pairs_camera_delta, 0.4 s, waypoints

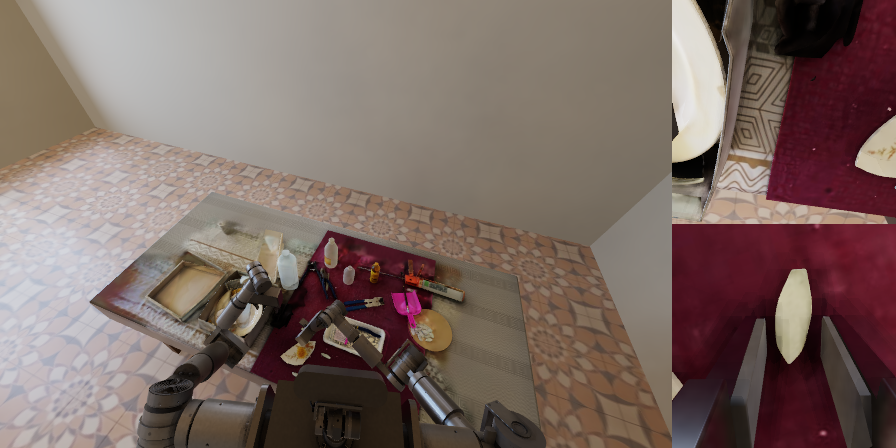R -142 505 1251, -33 46 82, 61 -56 56, 20. L -301 371 1159, -3 71 71, 99 14 -10, 80. Camera 1263, 3 -71 -71

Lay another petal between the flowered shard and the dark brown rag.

R: position x=+2 y=-1 z=+1 rotation rx=+0.2 ry=+0.1 rz=+0.0 grip=+5 | L: position x=+2 y=+1 z=+0 rotation rx=+0.1 ry=+0.5 rz=+0.1
